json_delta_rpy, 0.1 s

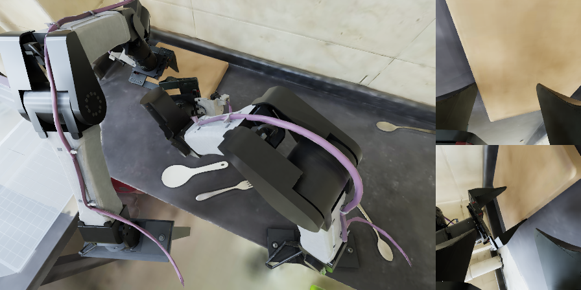R 399 146 78, 93 5 -37, -36 -12 -93, 87. L 488 195 25, 24 -4 -97, 91 -33 24, 87. Camera 35 -19 548, 39 6 -92, 6 -100 -4

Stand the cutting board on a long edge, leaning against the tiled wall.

{"right": {"position": {"x": -0.4, "y": 0.0, "z": 0.4}, "rotation": {"roll": -0.1, "pitch": 0.2, "yaw": 0.0}}, "left": {"position": {"x": 2.1, "y": -1.1, "z": 5.2}, "rotation": {"roll": 0.0, "pitch": -0.1, "yaw": 0.0}}}
